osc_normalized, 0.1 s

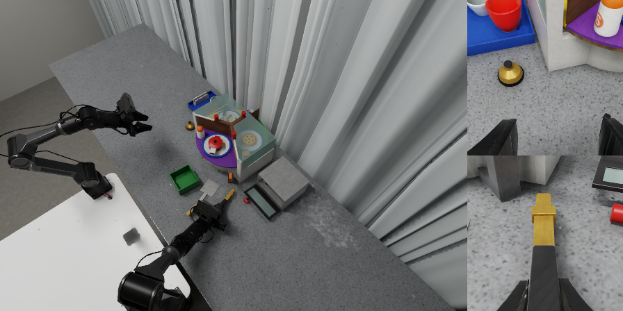R 335 -161 26, 87 25 -43, 28 -96 1, 14. L 294 243 208, 78 -20 -60, -25 -97 -1, 49. Camera 111 -516 1065, 34 41 -84, 77 -64 0

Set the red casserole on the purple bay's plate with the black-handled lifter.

[0.001, -0.001, -0.019, 0.000, 0.000, 0.000, 1.00, 0.000, 0.000, 0.000, 0.000, 0.000, 0.000, -0.01]
